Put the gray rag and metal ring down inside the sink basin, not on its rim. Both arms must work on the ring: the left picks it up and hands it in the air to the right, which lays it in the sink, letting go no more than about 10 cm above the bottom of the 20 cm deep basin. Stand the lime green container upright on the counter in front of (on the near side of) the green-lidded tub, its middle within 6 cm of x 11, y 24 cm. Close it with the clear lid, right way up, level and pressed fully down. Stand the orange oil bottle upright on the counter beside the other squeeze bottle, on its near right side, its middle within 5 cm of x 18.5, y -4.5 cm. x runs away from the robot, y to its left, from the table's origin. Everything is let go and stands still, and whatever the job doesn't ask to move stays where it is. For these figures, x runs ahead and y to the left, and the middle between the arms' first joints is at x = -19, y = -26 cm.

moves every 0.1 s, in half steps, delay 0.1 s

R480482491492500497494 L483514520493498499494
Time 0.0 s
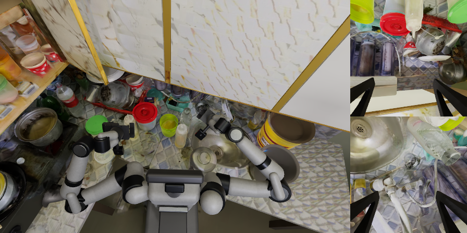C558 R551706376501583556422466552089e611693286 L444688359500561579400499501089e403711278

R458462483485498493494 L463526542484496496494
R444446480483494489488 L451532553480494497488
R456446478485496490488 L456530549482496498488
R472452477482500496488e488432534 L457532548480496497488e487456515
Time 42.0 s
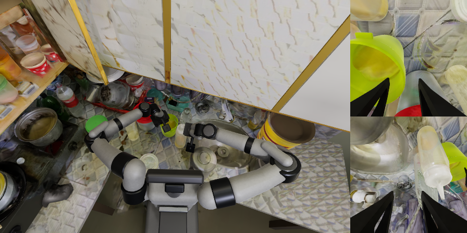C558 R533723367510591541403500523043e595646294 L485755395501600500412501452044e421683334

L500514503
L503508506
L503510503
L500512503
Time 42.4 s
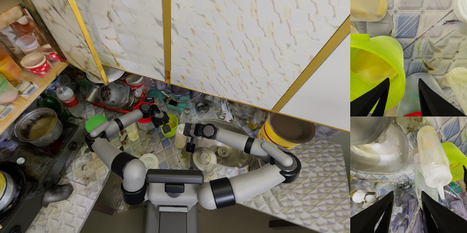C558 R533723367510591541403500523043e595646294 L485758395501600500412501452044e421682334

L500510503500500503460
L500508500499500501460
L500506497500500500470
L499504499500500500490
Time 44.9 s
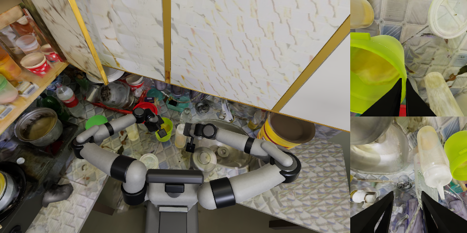C558 R533723367510591541403500523043e595646294 L476751381500600496418498443006e413672322

L466476469507484499494
L451478453506480500494
L463484474504486501494e481480452
L465482478506486500494e483480452
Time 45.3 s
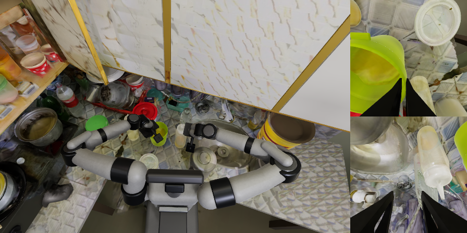C558 R533723367510591541403500523043e595646294 L469750372500600496424497435006e409667313

L459482470507480499494
L444488454504476499494
L458488474503484500494
L462486481506484500494
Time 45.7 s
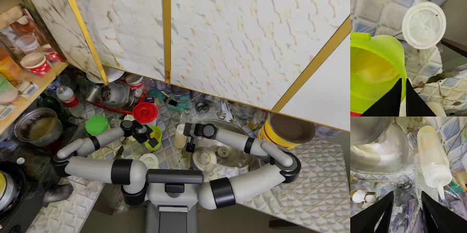C558 R533723367510591541403500523043e595646294 L461750364500600496433497426006e406663302

L459482476508482500494
L442486461506478500494
L456488478504484501494
L458486486506484500494
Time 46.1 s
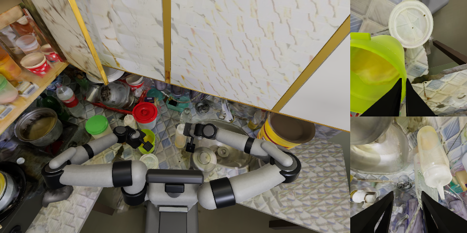C558 R533723367510591541403500523043e595646294 L454750357501600497441497419006e406659292

L452486483506482500494
L432490471506478500494
L453490484504486501494
L453488493506482500494
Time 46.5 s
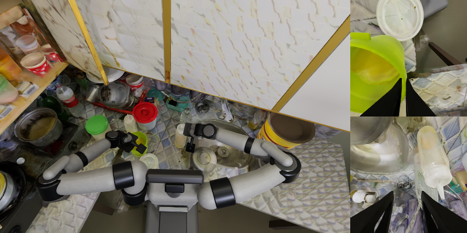C558 R533723367510591541403500523043e595646294 L444749351500600497452497412006e407655282

L445488492506478500494
L435490488507474501494
L429494491504474501494
L429492497506472500494
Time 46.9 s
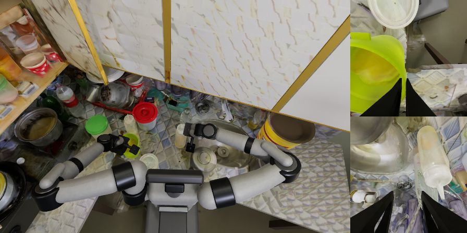C558 R533723367510591541403500523043e595646294 L434749347500600497465498406006e409652275

L435492499506474500494
L429494499504474501494e506502475
L428496501504474501494e504504482
L428490509506476503494
